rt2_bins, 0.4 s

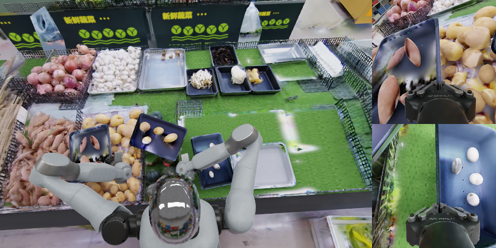R 362 -125 33, 31 -31 -90, 7 -93 35, 5. L 468 431 91, 62 47 -63, 24 -88 -42, 5. Camera -128 -30 1363, 53 -2 -85, -6 -100 -1

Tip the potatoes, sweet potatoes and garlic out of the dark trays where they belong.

0 176 67 158 155 118 144 255 176 187 157 112 120 130 255
